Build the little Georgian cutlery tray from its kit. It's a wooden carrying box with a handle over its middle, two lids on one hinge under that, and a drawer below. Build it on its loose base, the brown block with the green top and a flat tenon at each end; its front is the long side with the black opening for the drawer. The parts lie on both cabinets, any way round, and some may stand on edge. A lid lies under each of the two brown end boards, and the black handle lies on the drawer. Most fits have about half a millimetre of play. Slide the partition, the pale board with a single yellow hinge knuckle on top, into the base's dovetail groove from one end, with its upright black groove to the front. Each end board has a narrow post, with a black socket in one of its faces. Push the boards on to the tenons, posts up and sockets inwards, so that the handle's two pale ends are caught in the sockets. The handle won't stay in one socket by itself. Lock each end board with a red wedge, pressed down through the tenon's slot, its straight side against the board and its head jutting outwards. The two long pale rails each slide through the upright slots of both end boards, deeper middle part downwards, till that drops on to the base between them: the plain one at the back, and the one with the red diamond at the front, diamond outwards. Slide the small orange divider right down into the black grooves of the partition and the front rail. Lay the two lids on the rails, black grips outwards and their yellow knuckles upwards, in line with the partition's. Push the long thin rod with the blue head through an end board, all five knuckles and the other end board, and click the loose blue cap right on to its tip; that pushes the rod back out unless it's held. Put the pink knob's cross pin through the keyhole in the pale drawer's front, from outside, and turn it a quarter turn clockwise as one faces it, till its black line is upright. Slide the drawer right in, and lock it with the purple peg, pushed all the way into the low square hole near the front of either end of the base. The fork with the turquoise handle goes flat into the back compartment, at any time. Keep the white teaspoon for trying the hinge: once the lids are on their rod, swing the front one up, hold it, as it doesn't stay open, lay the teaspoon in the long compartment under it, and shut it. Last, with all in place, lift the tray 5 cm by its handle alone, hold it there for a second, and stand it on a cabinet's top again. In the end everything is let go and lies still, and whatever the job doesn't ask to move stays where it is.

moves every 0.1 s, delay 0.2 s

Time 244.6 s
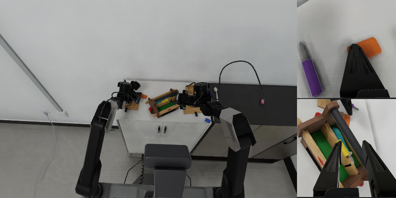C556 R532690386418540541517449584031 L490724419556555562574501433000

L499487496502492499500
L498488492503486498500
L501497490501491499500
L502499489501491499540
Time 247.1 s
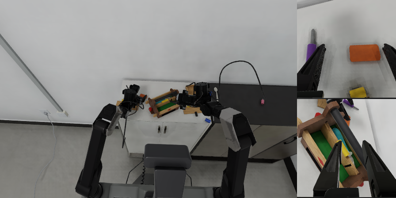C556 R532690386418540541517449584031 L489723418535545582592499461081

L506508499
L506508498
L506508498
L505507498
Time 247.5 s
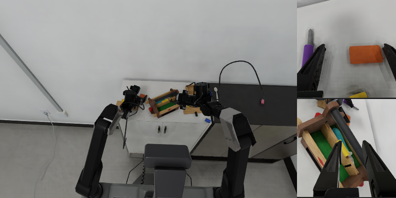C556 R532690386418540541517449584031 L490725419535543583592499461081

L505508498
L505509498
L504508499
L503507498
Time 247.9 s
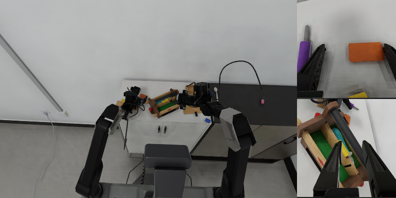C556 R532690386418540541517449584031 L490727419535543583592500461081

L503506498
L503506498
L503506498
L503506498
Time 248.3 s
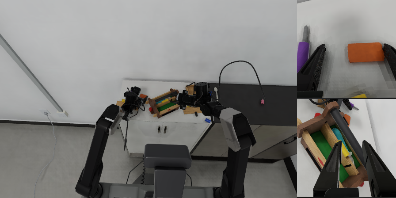C556 R532690386418540541517449584031 L490727419535542584592500461081

L502506498
L502503498
L502502498
L501502499
L501502499
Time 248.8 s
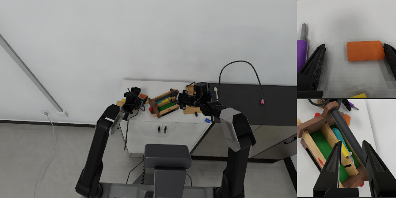C556 R532690386418540541517449584031 L491728419535543583592500461081

L501501499
L501501499
L501501499
L501501499
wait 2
L501501499499500500460
L501501499499500500460
L498501500499500500460
L496501502500499500460
L496501502500499500460
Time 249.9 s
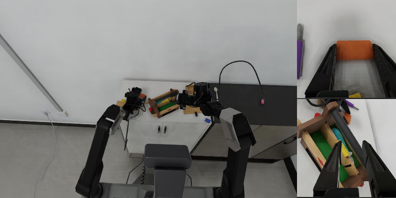C556 R532690386418540541517449584031 L492728418536543583592500460049

L497501501500499500460
L497501501
L498501501
L498501501
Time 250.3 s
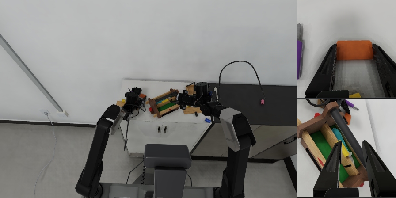C556 R532690386418540541517449584031 L492728418537543583591500460049

L498501501
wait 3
R509501498496506501500 L495486502
R517503496493512502500 L491472504501501499490
R517501496494511501500 L491468505
R517498497496510501500 L502457503506502498490
R518498497495511502500 L514448499508504496490
R520500497494512502500 L519441497509505495490
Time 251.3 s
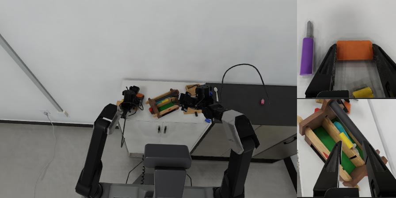C556 R537692385422543547528457586031 L488726418536547581592498460049

R521499497495512502500 L521442496508506495490
R521499497495512501500 L521444495508506495490
R520499496494512501500 L520445494508505496490
R520499496494512502500 L525447491509507495490
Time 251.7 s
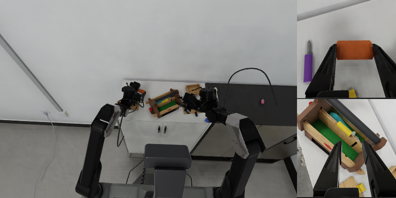C556 R543692384429545554543466584031 L492713417542542580589496455049

R520499496494512502500 L530449488510509493490
R520500496494511501500 L529453488510509493490
R518497496494511502500 L531458486511509492490
R518495496492511503500 L534460485512510491490
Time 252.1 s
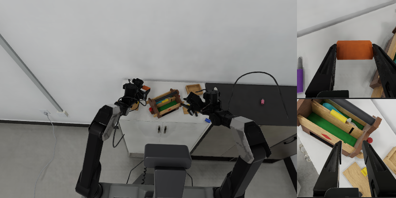C556 R550693382437548561556475579031 L500700413551535579585494448049

R517493496493510503500 L534465483511510492490
R514488495492509505500 L534470482511510492490
R510484493491507507500 L536471481511511492490
R508483494493505506500 L532475483510510493490
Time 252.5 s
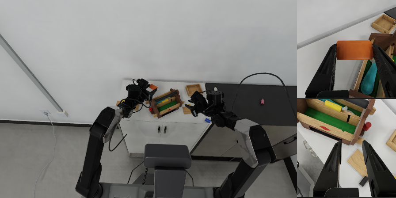C556 R556692380443554563568487572031 L511692408562522575578492438049

R506481494492504507500 L533478482510510492490
R504479493490504508500 L535478481510511491490
R504480495492503507500 L532479482509510492490
R504481496492503507500 L532478482510509492490
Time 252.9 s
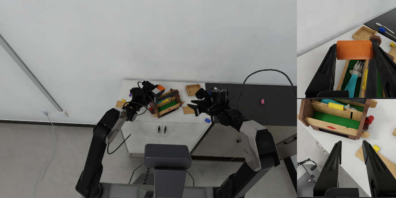C556 R558687376442557559573504568031 L522687402573509568568491428049

R504483496490503508500 L534475481512510491490
R504485497492503507500 L532475482511510491490
R504486500491503508500 L532477481511510491490
R504487499489503509500 L533475480512511491490
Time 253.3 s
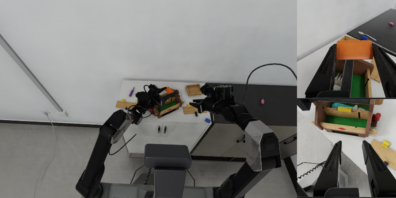C556 R558681374438557553574521564031 L534685396581497559558492419049

R504489502492503507500 L531477481510510492490
R504493504491503507500 L531477480510510491490
R504494504489503508500 L531475480511510490490
R505496506491504507500 L530477480511509491490
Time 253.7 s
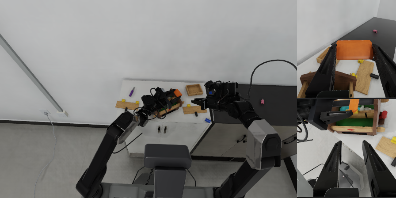C556 R559675373433556548573538557031 L545683391587486547547494412049

R504498509489504508500 L518480486508505494490
R504498510486504510500 L506480492505502496490
R505500515485504511500 L501480494504501496490
R506503517485505511500 L500478495504501496490
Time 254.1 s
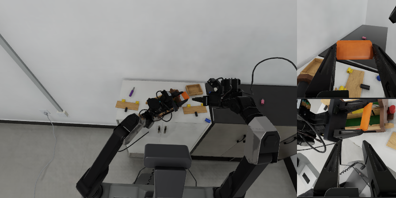C556 R560673374428554543569555547031 L553683386590478539539497408049

R505506518485505511500 L500479495505501497490
R504506516487504509500 L500480495505501497490
R503505513490503507500 L500484496504500498490
R500505509495501503500 L501491497
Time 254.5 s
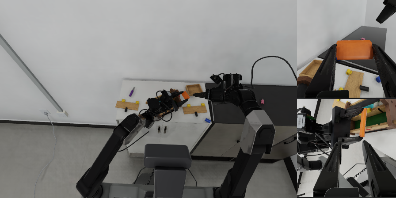C556 R561672379421550537561573531031 L553681386589476538538498408049

R498506506 L501496498
R495506504499500500500 L501499499
R494505504
R494505503
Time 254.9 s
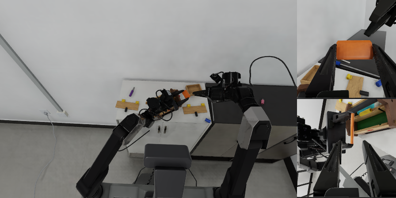C556 R561674382420549535558578524031 L553678385589474537538499408049

R495504502
R497503501
R499502500
hold
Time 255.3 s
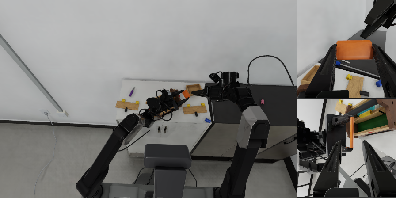C556 R560674383420548535558578524031 L553678385589474537538500408049

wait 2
R493504503500501500500
R489506505
R487506503500501500500
R492504502
R493504501
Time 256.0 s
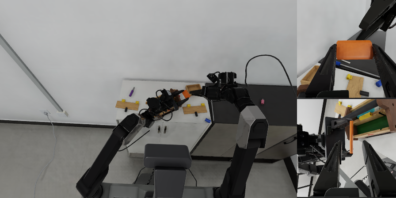C556 R557676384420548536558578523031 L553678385589474537538500408049

R494503502
R493504502
R493505502
R493506502
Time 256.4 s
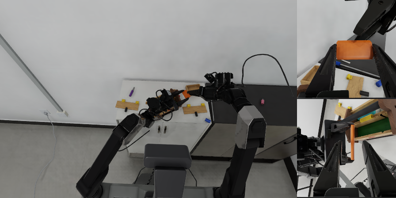C556 R555677385421548537558578523031 L553678385589474537538500408049

R494505502
R496503501499499500469
R498502501499500500469
R499502501500500500483
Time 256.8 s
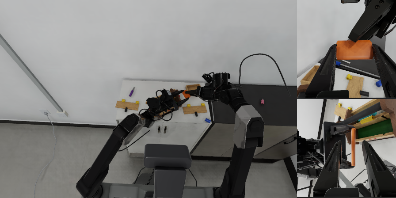C556 R553679386421549536558578523024 L553678385589474537538500408049

hold
hold
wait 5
L500500499500500500514
L500500499500500500512
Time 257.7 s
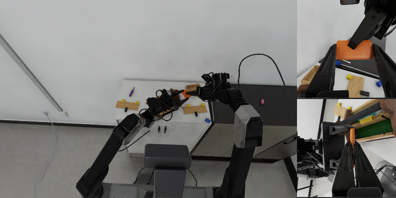C556 R552679386421549536558578523004 L553678385589474537539500408049

L500500499500501500510
hold
hold
hold
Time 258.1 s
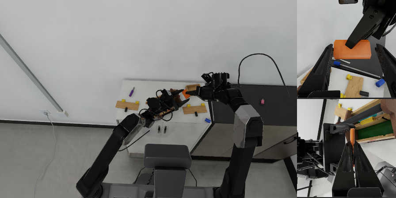C556 R552679387420548537558578524004 L553678385589474537538500407059

L495501500
L492502498
L491502497
L491502498
L491502499
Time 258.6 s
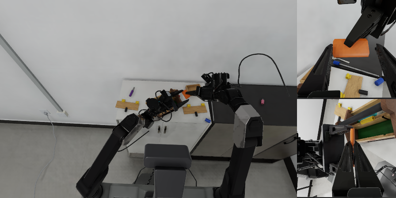C556 R552679386420548536558578524004 L552678384589474536538500407059

L492503499
L491503499
L494502500
L497501501
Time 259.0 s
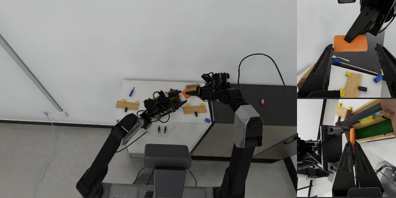C556 R552679386420548536558578523004 L550679382590474536537500407059

L498500501
L498501501
L498501501
hold
